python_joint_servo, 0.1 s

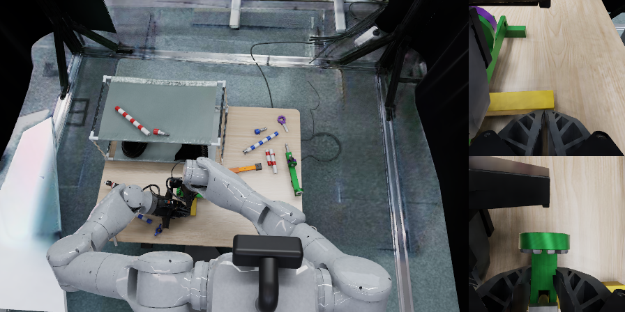R joints -49 -115 26 -38 -19 46 49, 342 250 29, 0 29 -96, 100 -1 0, 22. L joints 73 -24 -31 -78 -20 -22 -50, 271 246 14, 1 -71 -71, -100 0 -1, 0. Camera -23 53 1304, 38 2 -92, 5 -100 0
right.servo_j([-0.848, -1.998, 0.450, -0.664, -0.333, 0.806, 0.851])
right.gripper.move(0.022)
left.servo_j([1.272, -0.423, -0.536, -1.357, -0.357, -0.387, -0.878])
left.gripper.move(0.000)

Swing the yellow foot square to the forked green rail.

right.gripper.move(0.009)
left.servo_j([1.274, -0.424, -0.534, -1.358, -0.355, -0.386, -0.876])
